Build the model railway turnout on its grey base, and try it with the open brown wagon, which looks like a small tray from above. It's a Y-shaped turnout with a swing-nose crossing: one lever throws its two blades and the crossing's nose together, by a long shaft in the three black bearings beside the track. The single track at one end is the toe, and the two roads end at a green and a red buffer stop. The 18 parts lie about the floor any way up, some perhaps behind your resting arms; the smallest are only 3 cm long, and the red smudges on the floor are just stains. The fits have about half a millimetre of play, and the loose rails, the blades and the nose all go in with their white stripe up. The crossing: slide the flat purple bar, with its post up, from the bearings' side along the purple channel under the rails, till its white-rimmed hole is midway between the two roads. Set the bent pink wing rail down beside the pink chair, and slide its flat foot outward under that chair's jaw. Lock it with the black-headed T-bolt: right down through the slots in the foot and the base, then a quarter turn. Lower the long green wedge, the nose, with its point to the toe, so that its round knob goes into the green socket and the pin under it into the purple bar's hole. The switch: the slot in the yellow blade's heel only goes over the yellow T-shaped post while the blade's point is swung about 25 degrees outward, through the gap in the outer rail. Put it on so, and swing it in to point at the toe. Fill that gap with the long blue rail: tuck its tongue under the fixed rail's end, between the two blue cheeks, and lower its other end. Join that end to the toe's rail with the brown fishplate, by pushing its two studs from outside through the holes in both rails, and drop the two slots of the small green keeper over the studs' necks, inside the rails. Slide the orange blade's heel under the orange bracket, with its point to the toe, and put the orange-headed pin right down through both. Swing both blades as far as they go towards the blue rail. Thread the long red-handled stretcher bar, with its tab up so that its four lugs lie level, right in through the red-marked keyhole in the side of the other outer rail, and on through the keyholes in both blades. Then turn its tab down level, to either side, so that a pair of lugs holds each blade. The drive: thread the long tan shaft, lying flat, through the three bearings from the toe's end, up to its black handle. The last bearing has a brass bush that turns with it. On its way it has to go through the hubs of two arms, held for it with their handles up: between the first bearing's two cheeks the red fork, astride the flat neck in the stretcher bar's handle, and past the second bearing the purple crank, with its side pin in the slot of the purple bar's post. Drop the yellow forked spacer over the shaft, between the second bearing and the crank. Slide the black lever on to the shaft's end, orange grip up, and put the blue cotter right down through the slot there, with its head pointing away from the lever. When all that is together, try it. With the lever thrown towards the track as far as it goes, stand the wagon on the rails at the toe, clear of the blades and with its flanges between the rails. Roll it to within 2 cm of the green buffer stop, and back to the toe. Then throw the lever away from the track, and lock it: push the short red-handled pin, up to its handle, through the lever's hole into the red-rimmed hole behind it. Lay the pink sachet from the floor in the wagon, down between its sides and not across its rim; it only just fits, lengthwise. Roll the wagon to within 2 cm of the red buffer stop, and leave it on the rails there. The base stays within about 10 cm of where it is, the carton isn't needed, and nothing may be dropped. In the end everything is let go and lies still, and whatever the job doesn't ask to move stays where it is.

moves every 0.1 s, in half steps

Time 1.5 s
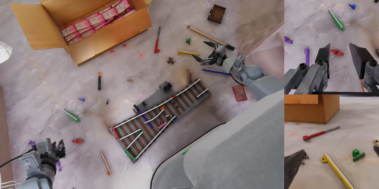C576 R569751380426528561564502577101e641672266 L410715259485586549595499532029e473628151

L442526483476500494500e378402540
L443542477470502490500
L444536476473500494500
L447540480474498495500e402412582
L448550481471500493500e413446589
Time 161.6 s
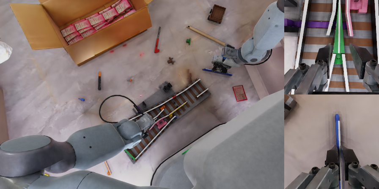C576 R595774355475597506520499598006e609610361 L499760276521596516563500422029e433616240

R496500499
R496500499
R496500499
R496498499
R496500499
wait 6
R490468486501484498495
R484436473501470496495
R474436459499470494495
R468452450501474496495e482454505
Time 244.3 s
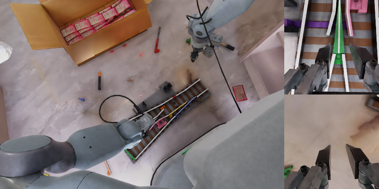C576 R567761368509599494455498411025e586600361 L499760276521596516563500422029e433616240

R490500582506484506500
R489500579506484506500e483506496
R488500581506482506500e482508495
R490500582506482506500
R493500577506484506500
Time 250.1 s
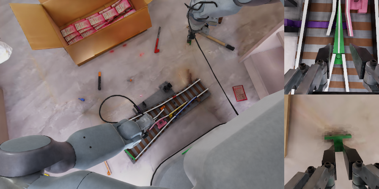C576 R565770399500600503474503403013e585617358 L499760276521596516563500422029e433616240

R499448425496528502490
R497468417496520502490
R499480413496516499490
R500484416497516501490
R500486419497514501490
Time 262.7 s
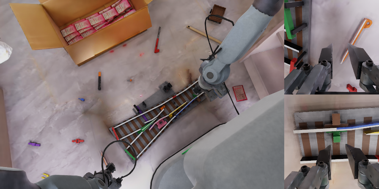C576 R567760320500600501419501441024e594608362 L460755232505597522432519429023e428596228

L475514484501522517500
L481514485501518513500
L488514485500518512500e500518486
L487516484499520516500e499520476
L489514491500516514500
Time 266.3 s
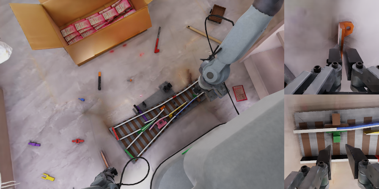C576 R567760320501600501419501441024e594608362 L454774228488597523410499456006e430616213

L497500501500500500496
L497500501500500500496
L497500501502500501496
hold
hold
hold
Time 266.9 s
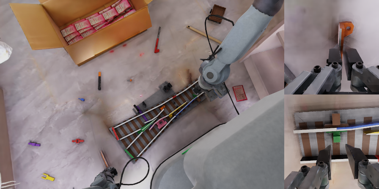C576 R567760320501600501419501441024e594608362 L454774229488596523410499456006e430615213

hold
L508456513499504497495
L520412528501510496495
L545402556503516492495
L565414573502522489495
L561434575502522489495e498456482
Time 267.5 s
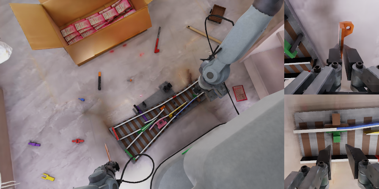C576 R567760320501600501419501441024e594608362 L461756238495597524405503469006e428601208

L554452564501520491495e500472488
L548460558503518492495
L537472546503514495495
L541476543502516494495
L549474546500520493495
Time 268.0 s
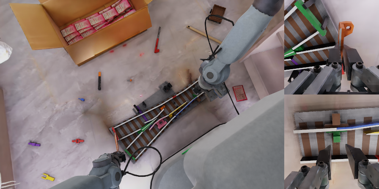C576 R567760320501600501419501441024e594608362 L470749249503597524402508483006e428597210

L556470560502522494495
L541478543502516497495
L544480543502516494495e498498525
L550480544501522496495e499500535
L561474561503524495495
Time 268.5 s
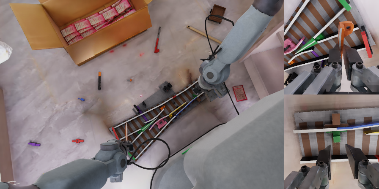C576 R567760320501600501419501441024e594608362 L480744261511597523401511500006e427596219

L545482541501518496495
L546484539501518496495
L552484545501522496495
L562482555502526497495
L544486538502518497495
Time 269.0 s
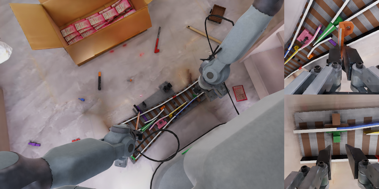C576 R567760320501600501419501441024e594608362 L491740272517596521402513517006e428596232

L546490535502518497495e508510536
L553492539501524498495e511514550
L562490555503528499495
L536494536502516501495
L536498533502516501495
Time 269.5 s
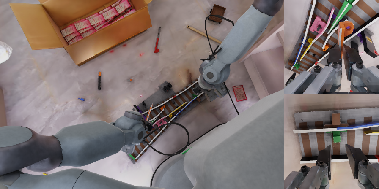C576 R567760320501600501419501441024e594608362 L502739281520596519407513534006e431598245

L547502538500524500495
L560498551503528499495
L554504552503526502495e530522565
L558508550502526504495e533526562
L558510550504526505495
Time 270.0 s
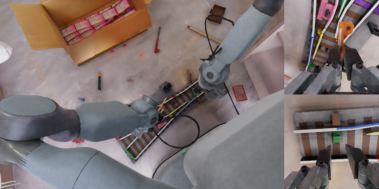C576 R567760320501600501419501441024e594608362 L516740292522596515417510555006e438602260

L557516551505526503495
L553524547504526505495
L552526548506526506495
L535516530503516502495
L530526527502512504495e526534522
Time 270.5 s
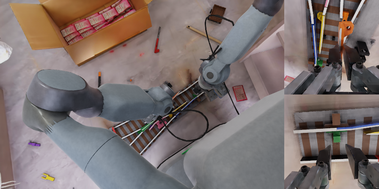C576 R567760320501600501419501441024e594608362 L527745302521597515429505570006e449608275

L533542531503516507495e536548526
L546548535505518503495
L530534527503512502495
L516534515501506503495
L509538508501504503495e516540498
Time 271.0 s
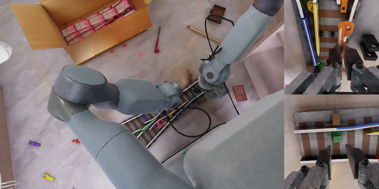C576 R567760320501600501419501441024e594608362 L534755308520597515437501577006e457617280

L508538503501504503495e510544492
L509530501
L508522505500502500495
L508518505
L505516503e503522492
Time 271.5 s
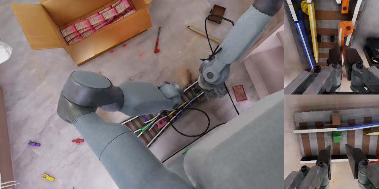C576 R567760320501600501419501441024e594608362 L535761309519597515438500579006e459623279

L504516501500502500495e500524488
L507514500
L505514503500502500495
L505510503
L504504501
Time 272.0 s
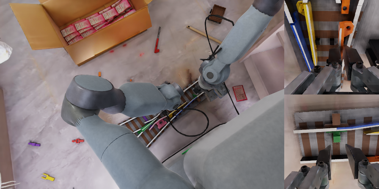C576 R567760320501600501419501441024e594608362 L536764310519597515439500579006e460627278

L502502497e497508493
L502500497e497508493
hold
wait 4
L504500498
L506500499
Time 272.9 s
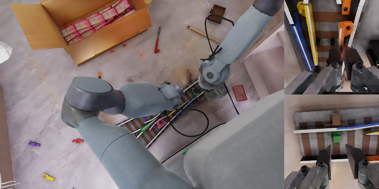C576 R567760320501600501419501441024e594608362 L536764309519597515439500579006e460628277

L504508498
L503514499
L500520500
L498522499
L498524499e505524489
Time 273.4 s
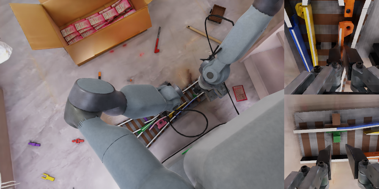C576 R567760320501600501419501441024e594608362 L536768309520597515439500580006e461630277

L498522499e503524488
L498514499
L496506502
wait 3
L497500501
L495500497
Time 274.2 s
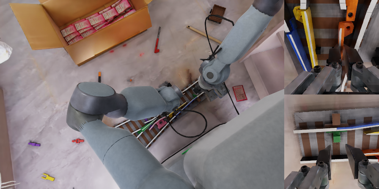C576 R567760320501600501419501441024e594608362 L536770309520597515439500579006e461633275

L492500495
L491500492
L492500490499502502495
L495500490
L493500488e490504489
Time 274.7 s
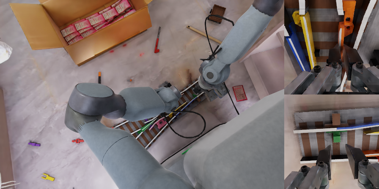C576 R567760320501600501419501441024e594608362 L535770308520597516440499580006e460632275

L492500487499504502495e489502488
L492500487
L499500494
L501500496
L501500496
L501500496
L501500496
L501500496
L501500496
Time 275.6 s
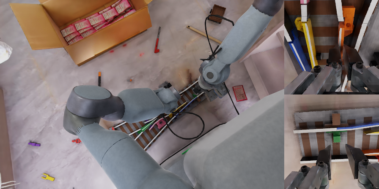C576 R567760320501600501419501441024e594608362 L534770307519597515440499580006e459633273

hold
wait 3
L498500499
L497500498499502502495
L495500497
L498500496
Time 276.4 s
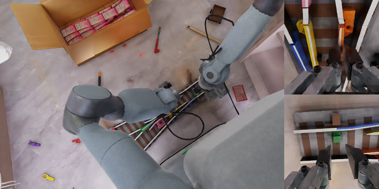C576 R567760320501600501419501441024e594608362 L533770306519597514441499581006e459632273

L498500496500502500495
L498500496
hold
hold
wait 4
L500500500500500500514
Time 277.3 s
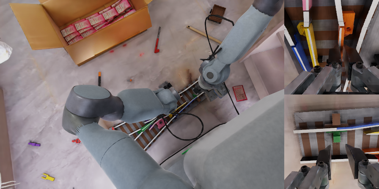C576 R567760320501600501419501441024e594608362 L533770306519597514442499581007e458632273

L500500500500500500512
L502500501500500500509
hold
hold
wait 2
L499480502
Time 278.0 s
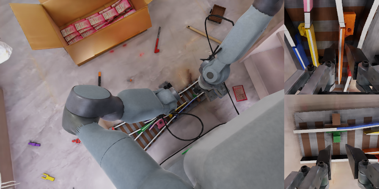C576 R567760320501600501419501441024e594608362 L533770305518597514442500581016e458631273

L498460499
L497448501
L497446501
L499466502
L501486503
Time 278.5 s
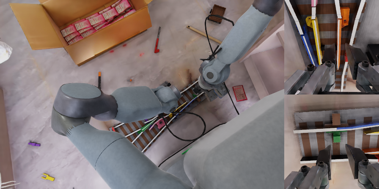C576 R567760320501600501419501441024e594608362 L532760305519597514442500581016e454626273

hold
hold
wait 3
R490488505505488510500
R478476507510476521500
R463474509511474524500
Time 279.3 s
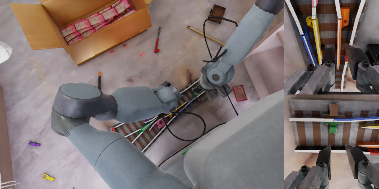C576 R563757322490599506426496432024e594606362 L532760305519597514442499581016e454626273

R446478513511474524500
R459486512507484514500
R459492512505486510500
R441494517507482514500
R430492524511482517500
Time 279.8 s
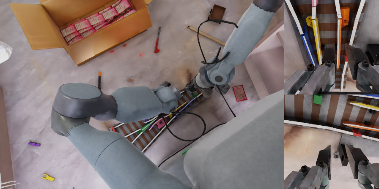C576 R550754325474596509440492421024e590604362 L532760305519597514442499581016e454626273

R431496525509484515500
R429498525507482514500
R425498527509482515500
R446498520507490512500
R448502518505490510500
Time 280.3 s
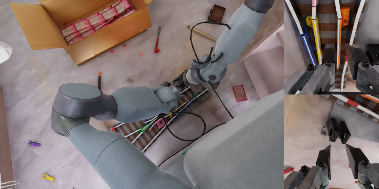C576 R534753330462592511451490413024e585604361 L532760305519597514442499581016e454626273

R436504518506486513500
R423504524507484514500
R448504518506490509500
R448504518506490509500e501518498
R436506518506486513500e502526497
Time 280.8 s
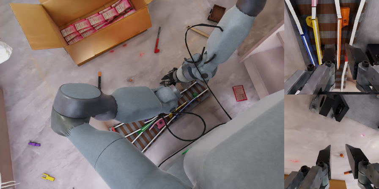C576 R519754334452587510463491407024e581607359 L532760305519597514442499581016e454626273

R424508525506486516500
R449508519507490512500
R448508518507488512500
R437512516508484513500e498532492
R427514524509484515500e498540489
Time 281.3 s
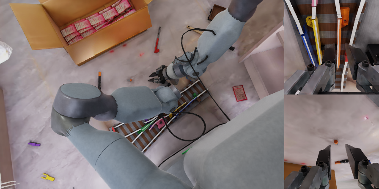C576 R504756338440580508477493403024e579613357 L532760305519597514442499581016e454626273

R451510516505492510500
R456514517507490512500
R450516511507484514500
R454518516507486512500e509542489
R464516515506488509500e517540492
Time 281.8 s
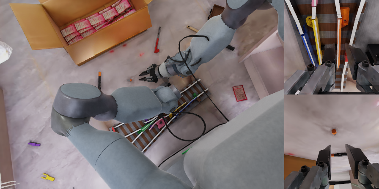C576 R493759340432573505489496401024e578621355 L532760305519597514442499581016e454626273

R478508512503496507500
R483508508503496507500
R483510504503492509500
R483514504505492508500e515534491
R488514504504492505500e522534493
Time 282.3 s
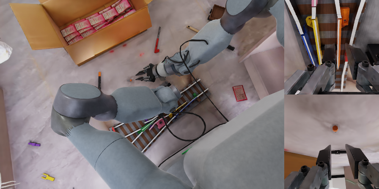C576 R489761341427568502496499400024e580628353 L532760305519597514442499581016e454626273

R487510506503496507500
R486508507503496507500
R486510503503494507500
R487508501504494505500e514524493
R494506501e517518496
